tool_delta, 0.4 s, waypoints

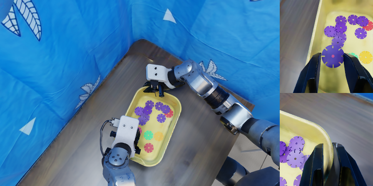R 22 696 242, -74 66 -9, -1 12 99, 11. L -25 663 98, 20 74 64, 96 -2 -28, 30. Camera 755, 0 95 31, 100 0 0

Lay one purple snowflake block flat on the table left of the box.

R496498501500499502489 L458459456522504475496
